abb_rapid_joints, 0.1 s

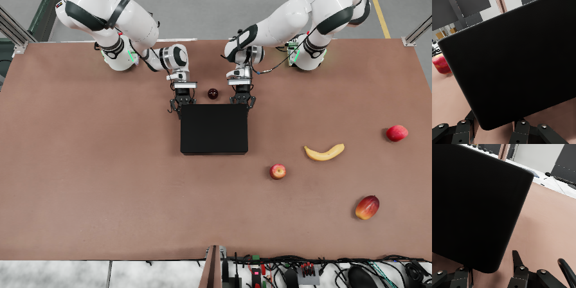R joints 30 39 35 -142 -123 99 144, 352 -150 25, 92 7 -39, 21 -92 32, 45. L joints -30 42 -39 -141 120 92 -144, 344 147 34, 93 -4 -36, -17 -93 -32, 45. Camera 854 23 1043, -33 -1 -94, 0 100 -1
T_ROB_R: MoveAbsJ [29.6,38.8,34.6,-141.5,-122.5,98.5,143.8], vmax, fine, tool0;
T_ROB_R: g_MoveTo 44.9;
T_ROB_L: MoveAbsJ [-30.4,41.7,-38.8,-141.4,119.7,91.7,-143.8], vmax, fine, tool0;
T_ROB_L: g_MoveTo 44.6;

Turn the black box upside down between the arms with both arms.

T_ROB_R: MoveAbsJ [25.3,34.9,39.6,-142.7,-115.3,105.7,139.5], vmax, fine, tool0;
T_ROB_R: g_MoveTo 44.4;
T_ROB_L: MoveAbsJ [-24.4,38.3,-44.4,-142.9,113.0,100.3,-139.0], vmax, fine, tool0;
T_ROB_L: g_MoveTo 44.7;
